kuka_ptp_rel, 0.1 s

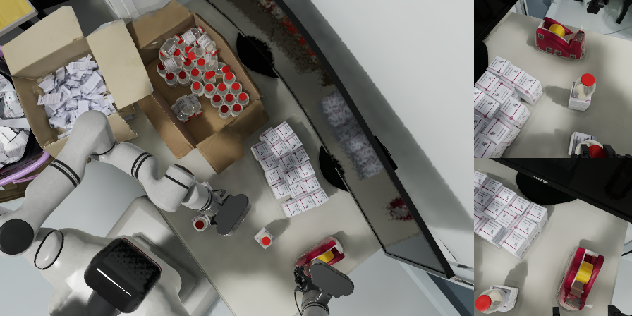R joints 3 50 -90 -123 -100 -81 210, 263 -358 193, 25 2 -97, 9 -100 0, 62. L joints -72 -107 119 92 114 84 -176, 265 -100 170, 2 -41 -91, -100 -5 0, 21. Camera 307 -82 1396, 7 5 -100, 60 -80 0

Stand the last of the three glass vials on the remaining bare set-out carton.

R: GRIP(62.0)
L: PTP_REL {A1 0.96, A2 -0.67, A3 1.01, A4 -0.59, A5 0.99, A6 -1.08, A7 0.55}
L: GRIP(10.9)
